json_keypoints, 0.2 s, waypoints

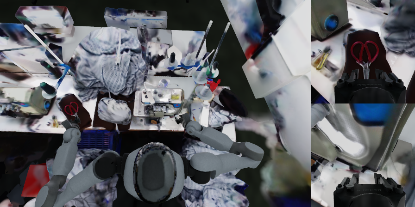R 381 -176 45, 49 24 -84, 45 -89 0, 36. L 313 655 102, 56 42 -72, 60 -80 0, 42. Camera 29 3 1348, 33 1 -94, 5 -100 1
{"right": {"points": [322.6, -204.9, 145.5, 368.6, -150.5, 44.9, 393.8, -200.9, 44.9]}, "left": {"points": [246.0, 605.0, 188.3, 331.6, 630.4, 102.4, 294.6, 680.0, 102.5]}}

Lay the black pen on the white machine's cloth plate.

{"right": {"points": [329.1, -201.1, 133.5, 375.2, -146.8, 32.9, 400.2, -196.9, 32.9]}, "left": {"points": [246.1, 605.1, 188.1, 331.6, 630.5, 102.2, 294.8, 679.9, 102.2]}}
